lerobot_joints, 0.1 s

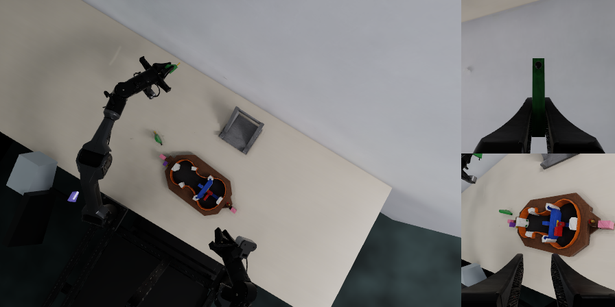R joints 6 55 -45 43 58 -1, 211 -149 255, 41 63 -66, 3 -73 -69, 29. L joints 13 136 -117 -62 32 -105, 652 352 194, 85 -27 -45, 33 94 5, 11. Camera 399 -84 1314, 7 5 -100, 50 -86 -1
{"right_j1.pos": 5.9, "right_j2.pos": 55.0, "right_j3.pos": -45.1, "right_j4.pos": 43.3, "right_j5.pos": 57.8, "right_j6.pos": -1.3, "right_grip.pos": 29, "left_j1.pos": 13.0, "left_j2.pos": 136.0, "left_j3.pos": -117.2, "left_j4.pos": -62.1, "left_j5.pos": 32.3, "left_j6.pos": -104.8, "left_grip.pos": 11}

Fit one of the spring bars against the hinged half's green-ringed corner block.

{"right_j1.pos": 6.7, "right_j2.pos": 56.5, "right_j3.pos": -45.1, "right_j4.pos": 45.7, "right_j5.pos": 59.1, "right_j6.pos": 3.8, "right_grip.pos": 30, "left_j1.pos": 11.4, "left_j2.pos": 130.9, "left_j3.pos": -114.1, "left_j4.pos": -60.1, "left_j5.pos": 34.0, "left_j6.pos": -106.1, "left_grip.pos": 0}
